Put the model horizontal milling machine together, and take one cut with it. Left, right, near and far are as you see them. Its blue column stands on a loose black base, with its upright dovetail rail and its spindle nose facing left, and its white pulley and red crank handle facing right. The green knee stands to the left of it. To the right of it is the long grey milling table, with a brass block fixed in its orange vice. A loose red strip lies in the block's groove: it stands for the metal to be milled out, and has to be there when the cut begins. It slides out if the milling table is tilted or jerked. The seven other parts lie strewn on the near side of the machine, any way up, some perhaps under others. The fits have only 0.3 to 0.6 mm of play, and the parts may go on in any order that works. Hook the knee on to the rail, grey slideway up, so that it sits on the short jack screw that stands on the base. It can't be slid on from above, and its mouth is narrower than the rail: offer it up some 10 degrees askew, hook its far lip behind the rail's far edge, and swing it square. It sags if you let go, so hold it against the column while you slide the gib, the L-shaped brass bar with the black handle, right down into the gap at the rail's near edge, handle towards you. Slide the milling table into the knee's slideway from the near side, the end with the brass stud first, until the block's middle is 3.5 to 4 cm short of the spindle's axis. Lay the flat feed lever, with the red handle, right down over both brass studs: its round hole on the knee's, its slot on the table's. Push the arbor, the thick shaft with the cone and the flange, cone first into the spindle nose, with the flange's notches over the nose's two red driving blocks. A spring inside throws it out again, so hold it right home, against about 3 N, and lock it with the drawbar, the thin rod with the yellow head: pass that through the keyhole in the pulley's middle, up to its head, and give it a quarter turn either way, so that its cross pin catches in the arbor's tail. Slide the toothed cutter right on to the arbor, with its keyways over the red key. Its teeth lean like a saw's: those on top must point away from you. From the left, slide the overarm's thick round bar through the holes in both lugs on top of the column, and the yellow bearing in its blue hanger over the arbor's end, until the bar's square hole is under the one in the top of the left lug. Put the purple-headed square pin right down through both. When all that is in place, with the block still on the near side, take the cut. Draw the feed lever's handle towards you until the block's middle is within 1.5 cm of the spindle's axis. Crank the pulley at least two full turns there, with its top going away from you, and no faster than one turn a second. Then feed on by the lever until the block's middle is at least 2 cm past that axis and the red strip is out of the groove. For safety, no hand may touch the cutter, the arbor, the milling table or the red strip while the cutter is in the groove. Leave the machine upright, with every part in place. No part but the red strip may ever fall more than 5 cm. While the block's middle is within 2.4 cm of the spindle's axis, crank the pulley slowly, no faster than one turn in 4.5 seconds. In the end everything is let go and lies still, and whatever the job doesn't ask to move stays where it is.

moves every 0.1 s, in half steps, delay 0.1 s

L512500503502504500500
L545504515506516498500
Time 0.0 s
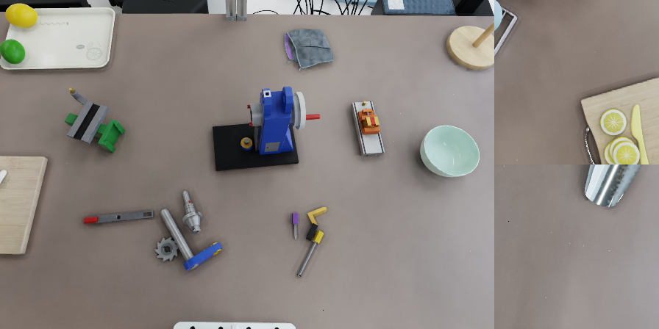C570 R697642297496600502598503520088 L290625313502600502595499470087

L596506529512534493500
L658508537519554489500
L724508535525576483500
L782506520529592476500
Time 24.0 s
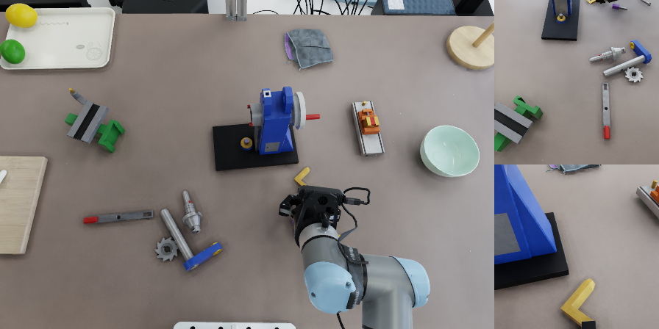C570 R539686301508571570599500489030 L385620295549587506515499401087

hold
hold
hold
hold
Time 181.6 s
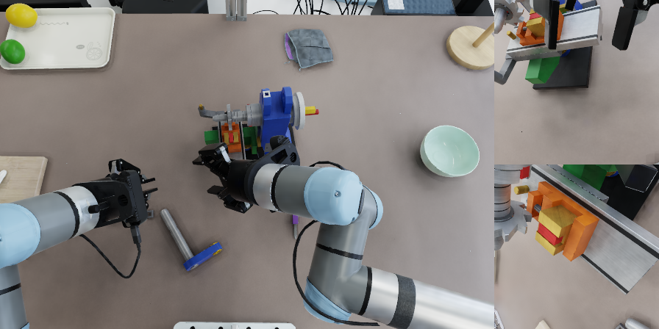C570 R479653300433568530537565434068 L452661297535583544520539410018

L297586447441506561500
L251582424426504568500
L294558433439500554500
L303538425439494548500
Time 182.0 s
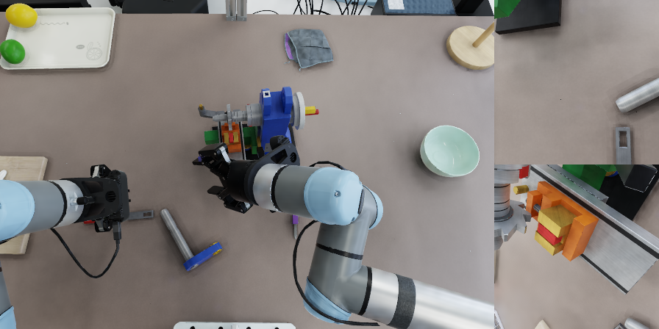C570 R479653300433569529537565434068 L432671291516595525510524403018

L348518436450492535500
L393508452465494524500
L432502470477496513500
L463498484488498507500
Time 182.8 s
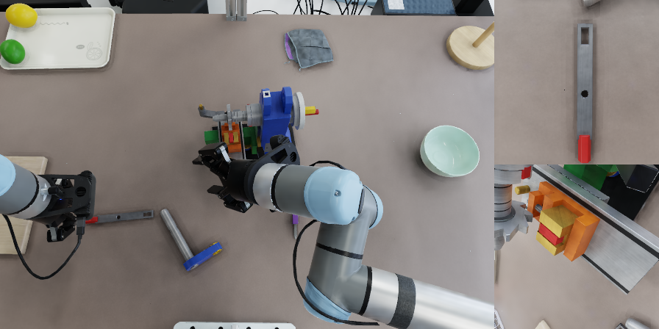C570 R479653300433568530537565434068 L410674282498600500510500401018

hold
hold
hold
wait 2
L502500500500500500515
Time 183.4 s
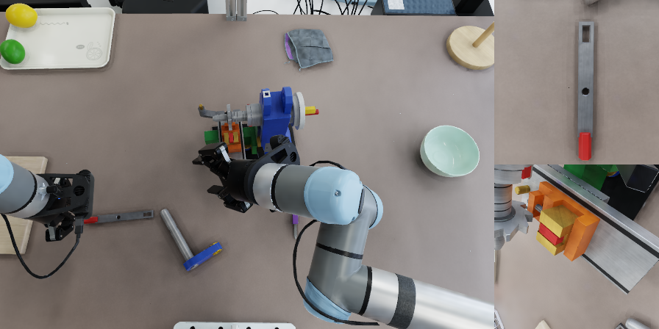C570 R479653300433568530537565434068 L409674282498600500511500401018

L502500500500500500515
L502500500500500500515
L502500500500500500515
L502500500500500500508
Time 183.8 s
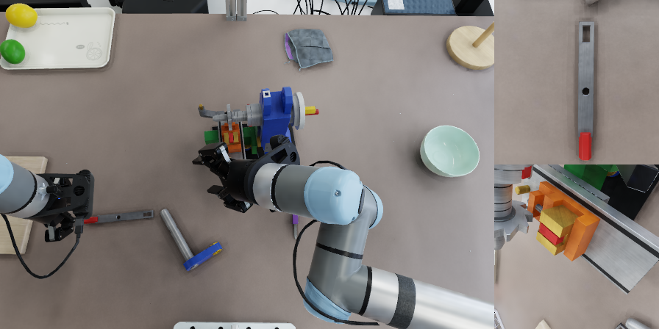C570 R479653300433568530537565434068 L409674282498600500511500401030

hold
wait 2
L520532503
L558590507
L579620508
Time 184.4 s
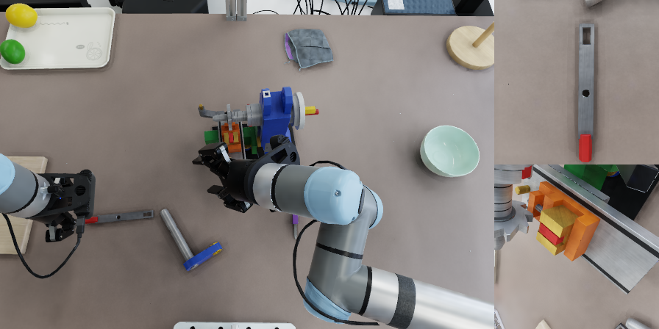C570 R479653300433568530537565434068 L410675282498600500511500401034

L568606506
L550576503
L528544502
L514524501
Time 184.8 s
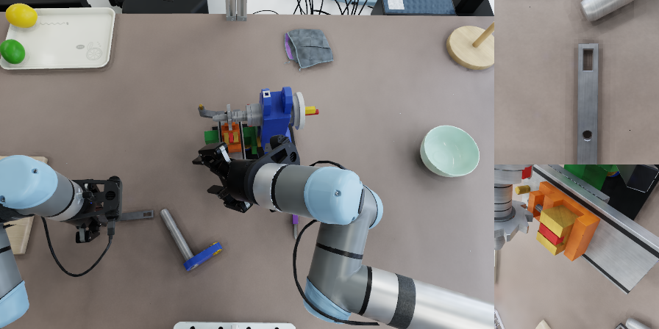C570 R479653300433568530537565434068 L418687283498600500511500401034

L506512500
L502506500
hold
hold
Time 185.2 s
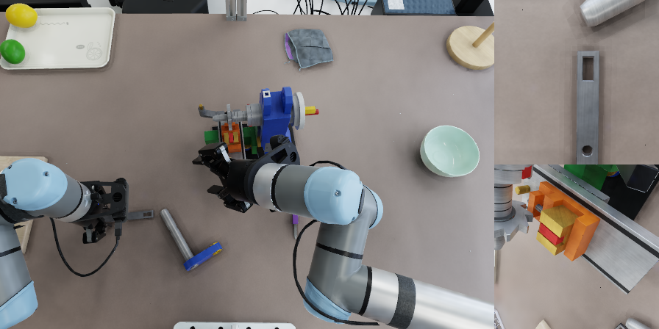C570 R479653300433568530537565434068 L420689283498600500511500401034

L496498500
L496498500
L496498500
L496498498
L496498498
L496498498
L496498498
L496496498500500502466
L496496498500500502466
L496496498500500502466
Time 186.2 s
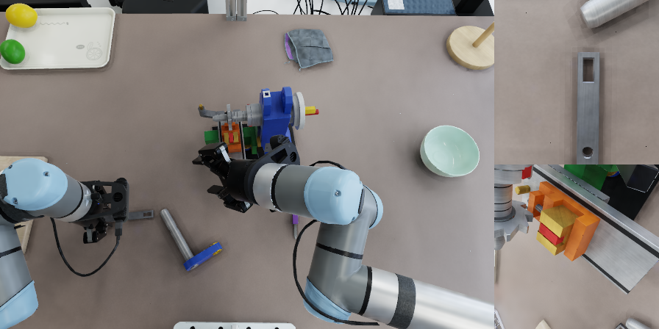C570 R479653300433568530537565434068 L420689283498600500511500401034

L496496498
L492494500500500500474
L500500500500500500482
L500500500500500500482
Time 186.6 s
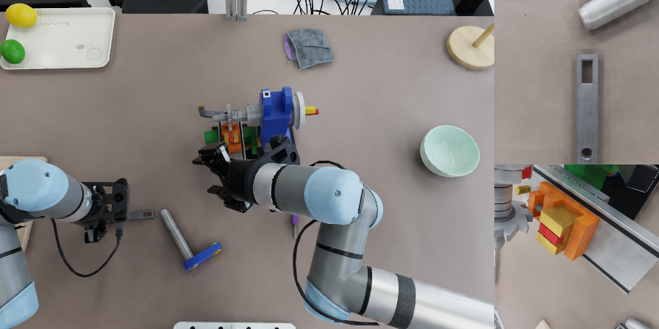C570 R479653300433568530537565434068 L420689283498600500511501401018

L500500500500500500482
hold
L498498498
L496508498
L496508498
L498488500
L500500500
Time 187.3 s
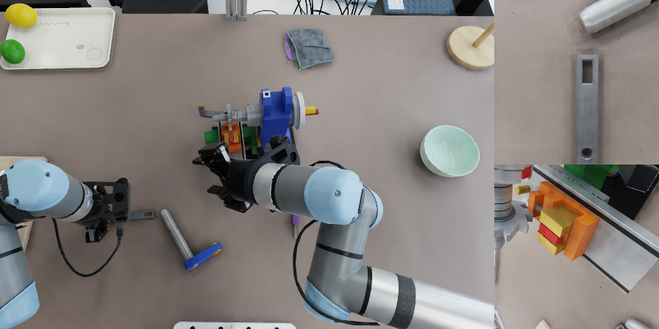C570 R479653300433568530537565434068 L421689283498600501511501401018

hold
hold
hold
L500510500
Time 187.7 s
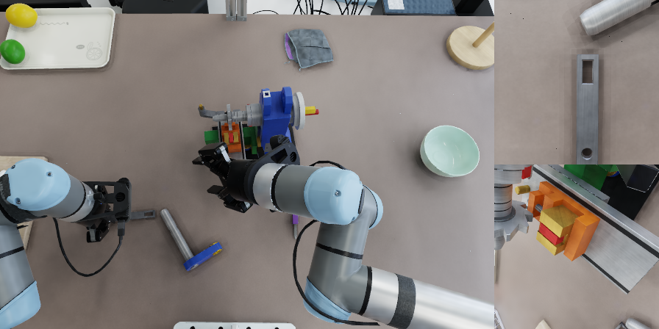C570 R479653300433568530537565434068 L422689284498600501511501401018

L500508500
L498506500
L500516500
L498512500
L498512498
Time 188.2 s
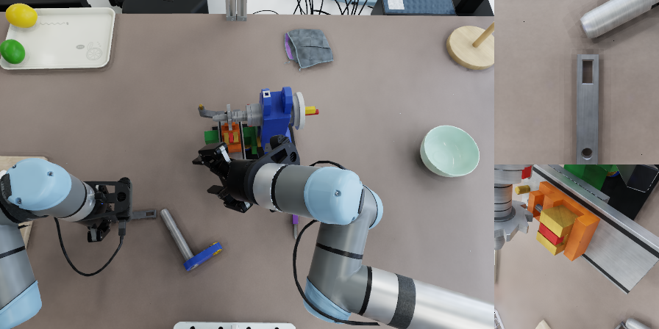C570 R479653300433568530537565434068 L422689284499600501511501401018

L500520500
L498518500
L498516498
L498514498
L496514498
L496514498
L496512498
L500500500500500500490
hold
L494508496
L494508496
L494506496
L488514493
L488514493
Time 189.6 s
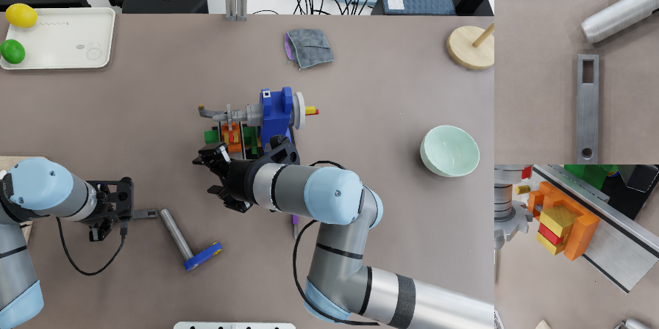C570 R479653300433568530537565434068 L423689284499600501511501401018

L488514493
L488514493
L488514493500500500540
L488514493498500502540
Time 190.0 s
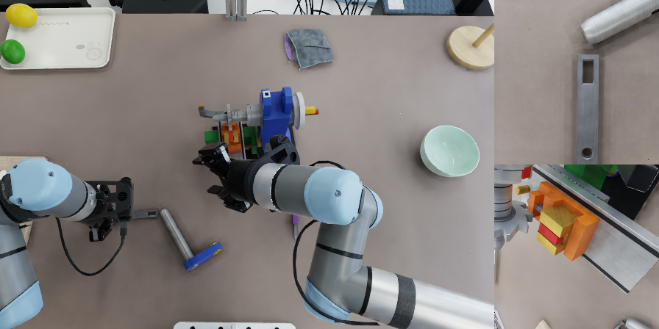C570 R479653300433568530537565434068 L423689284500600501510501401018

L500500500500500500540
L500500500500500500540
L500498498500500500540
L500498500500500500527
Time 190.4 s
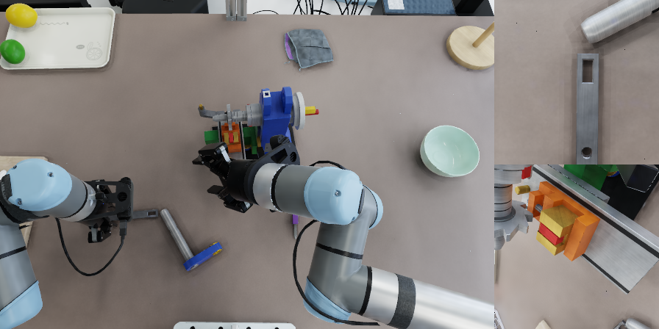C570 R479653300433568530537565434068 L423689284499600501511501401044

L500498500500500500512
L500498500500500500506
L498496500500500500505
L498496500
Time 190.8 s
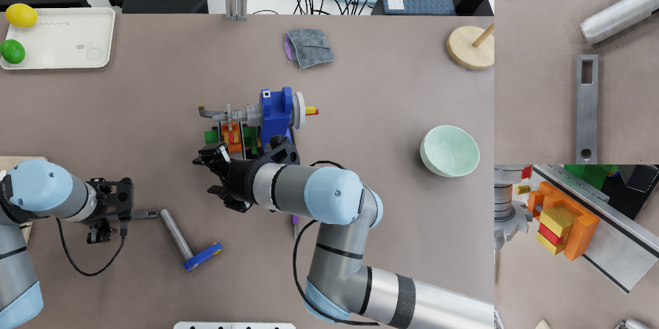C570 R479653300433568530537565434068 L423689284499600501510501401063

L498496500
L498496500
L496496500
L492496502498502502500
L490496503496502504500
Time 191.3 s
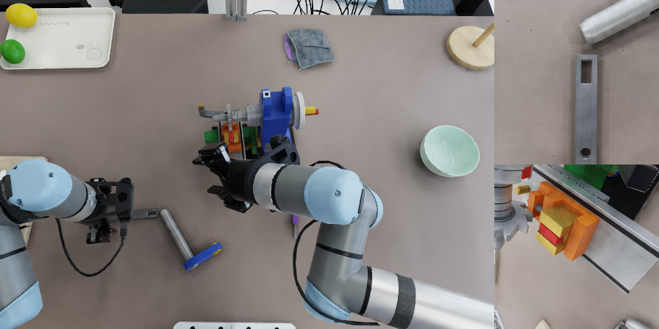C570 R479653300433568530537565434068 L423689284499600501510501401064

L492498502
L496498502
hold
hold
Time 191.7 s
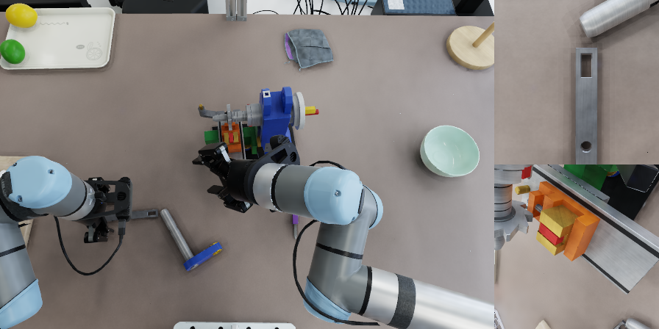C570 R479653300433568530537565434068 L422689284498600500510500400064

hold
hold
hold
hold
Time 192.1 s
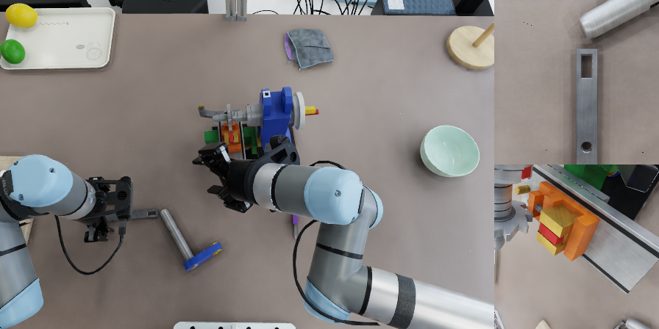C570 R479653300433568530537565434068 L422689284498600499510500400064

hold
hold
hold
L498502500500500500460
L498500500500500500460
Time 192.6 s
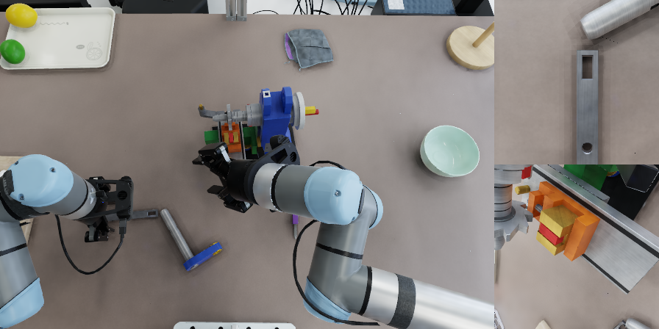C570 R479653300433568530537565434068 L422689284498600500510500400064

L500500500500500500460
hold
L498500500500500500460
L498500500500500500460
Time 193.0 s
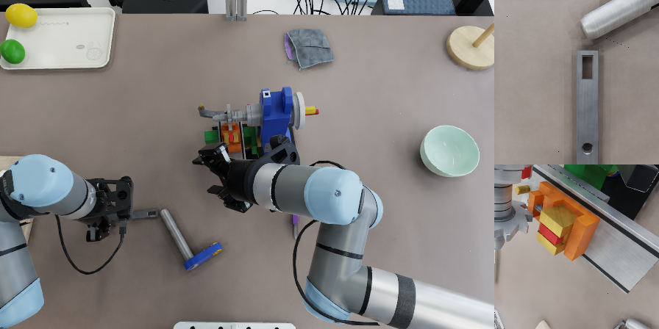C570 R479653300433568530537565434068 L422689284498600500509500400033

L498500500500500500475
L500500500500500500476
L500500500500500500480
L500500500500500500482
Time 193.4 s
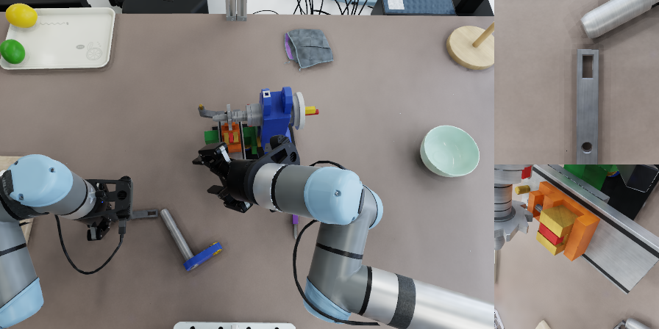C570 R479653300433568530537565434068 L422689284498600500510500400018

L500500500500500500482
L500482500500500500482
L500448500
L500430500
L500438500
L500456498
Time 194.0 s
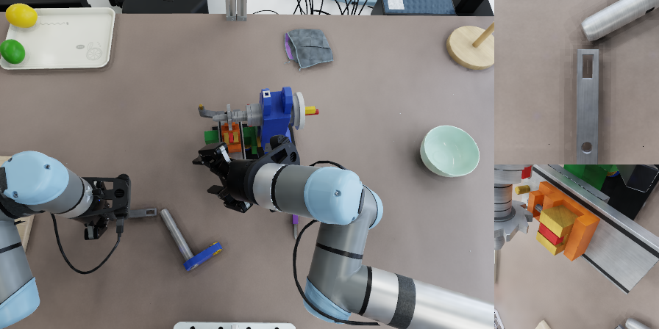C570 R479653300433568530537565434068 L422684284498600500510500400018

L500474498
L500486498
L500492500
L500496500
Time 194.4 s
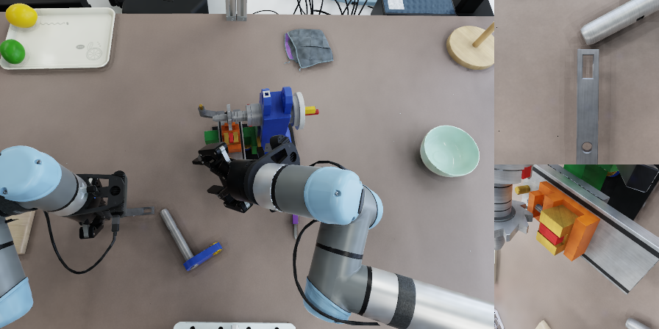C570 R479653300433568530537565434068 L422680284498600500510500400018

hold
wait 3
L513500515500502498490
L541496556498504492490
L583484618497510482490
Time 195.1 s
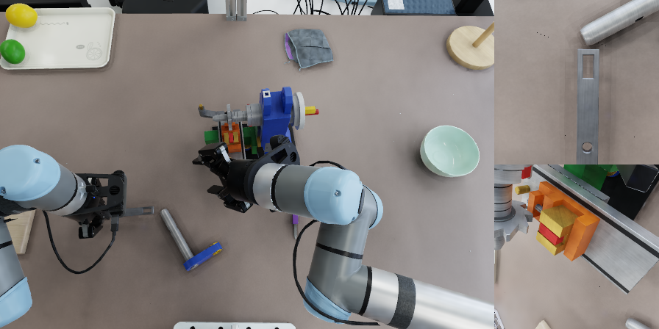C570 R479653300433568530537565434068 L422680285498600499509500400018

L627460689496516472490
L612460668497514476490
L634426715498520470490
L599438663501516478490
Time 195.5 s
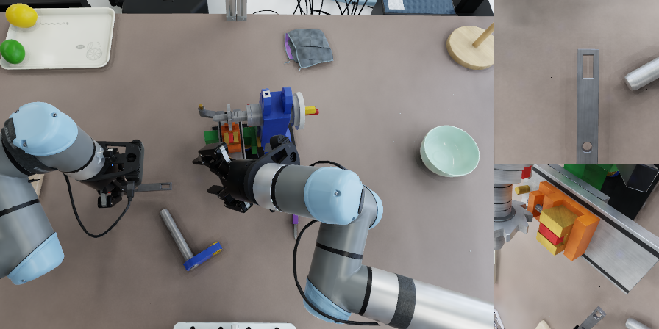C570 R479653300433568530537565434068 L434677301506600498504497400018

L616402702502520472490
L621370722504524470490
L598388681505520476490
L592374679505520476490
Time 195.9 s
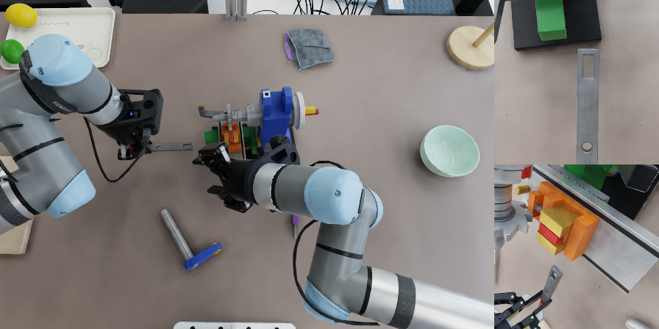C570 R479653300433568530537565434068 L447667325517598497496498400018

L572390640505516482490
L550418599503512486490
L532446564504508492490
L518470535502504496490
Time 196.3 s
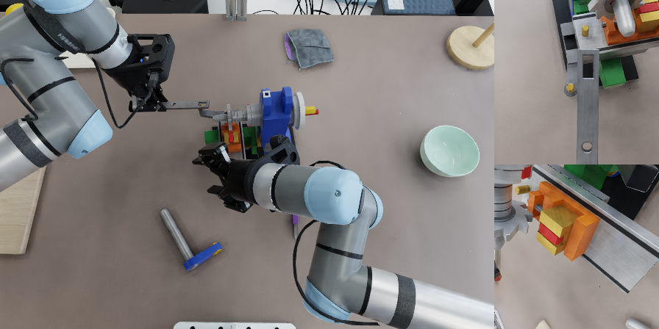C570 R479653300433568530537565434068 L456654342525597497489500401018

L509486518
L504494508
L502496504
hold
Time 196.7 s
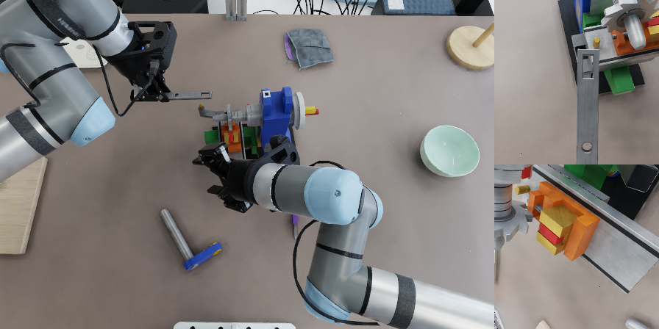C570 R479653300433568530537565434068 L458651345526596498488501401018

hold
hold
L522508497
L566522492
L590528489
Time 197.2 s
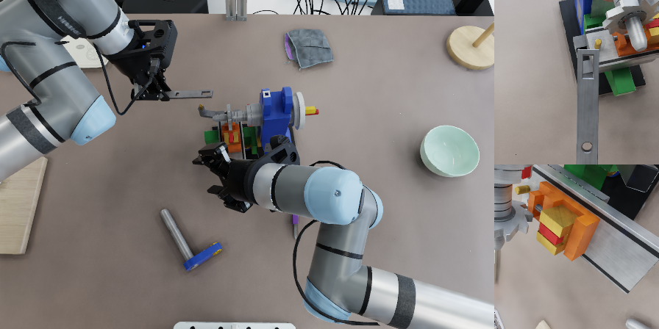C570 R479653300433568530537565434068 L458651346526596498488501401018

L581528487
L559520489
L536512492
L520508493
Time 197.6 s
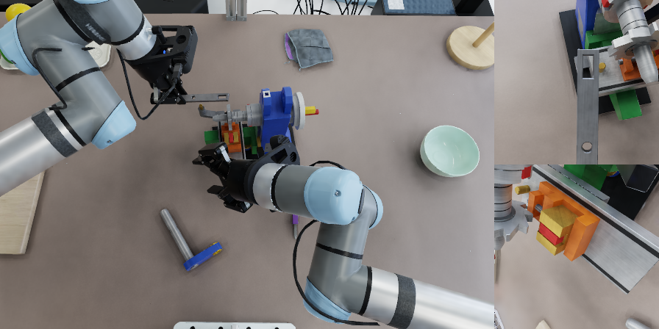C570 R479653300433568530537565434068 L467654345526596498488501401018

L512506493
L508504496
L504504496
L502502498
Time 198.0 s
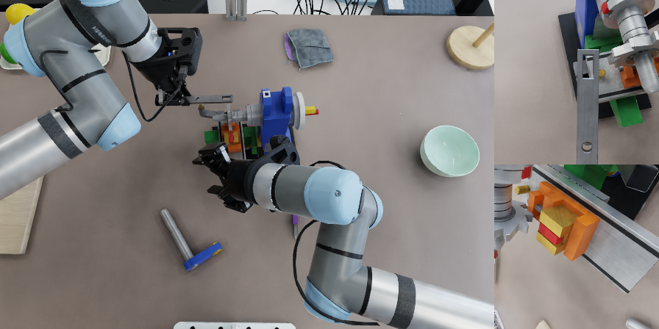C570 R479653300433568530537565434068 L469654345526596498488501401018

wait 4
L498506500
L498520500
L498526500
L498524500
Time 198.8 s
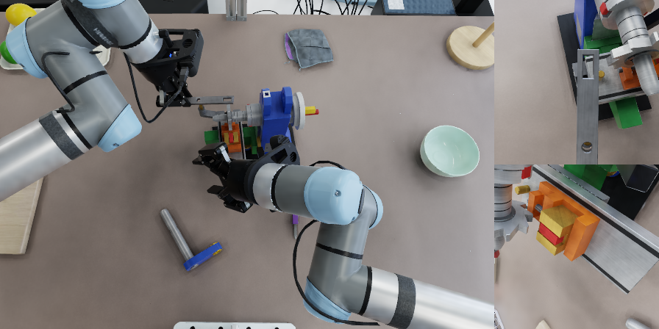C570 R479653300433568530537565434068 L469655344526596498488501401018

L498518500
L498512498
L498506498
L498504498
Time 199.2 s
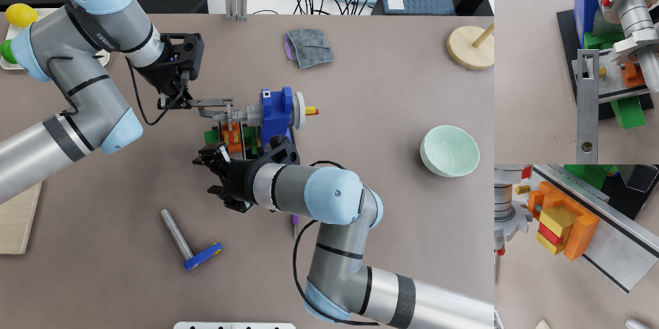C570 R479653300433568530537565434068 L469657344526596498488501401018

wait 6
L502500500
L502502502
L502504502
L500506500
L500508500
L500506500
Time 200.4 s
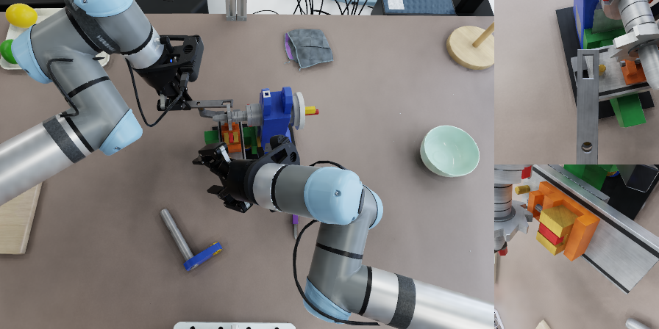C570 R479653300433568530537565434068 L469658344526596498488501401018

L502506500
L504506498
L504506498
L504504498500500504490
L504504500500502506490
L504504500501504512490
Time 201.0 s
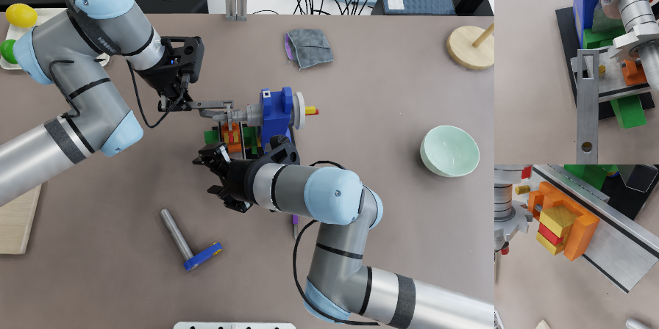C570 R479653300433568530537565434068 L469659344526597498488501401018

L502502500503506516490
L502502500503506520490
L500500502503506522490
L500500502503506522490
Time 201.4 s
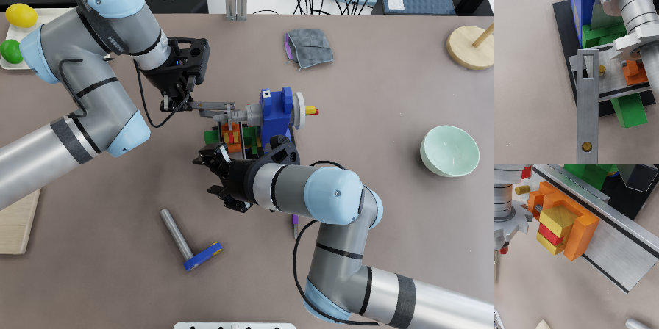C570 R479653300433568530537565434068 L470659344520598498486501401018

L500500502503506522490
L500500502503506516490
L500500500501504512490
L500500500500502506490
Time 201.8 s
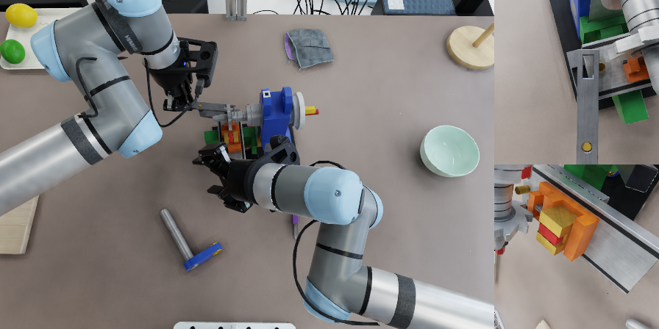C570 R479653300433568530537565434068 L469659344512599499483501401018

hold
hold
hold
hold
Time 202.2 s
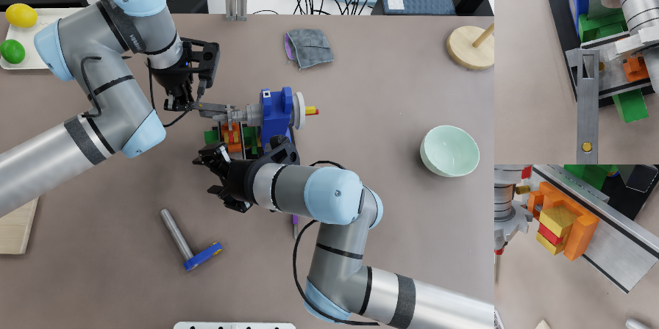C570 R479653300433568530537565434068 L469659344510599499483501401018

L500500502500504504490
L500500502502508504490
L500500504500512506490
L500500504500514506490
L500500504498514506490
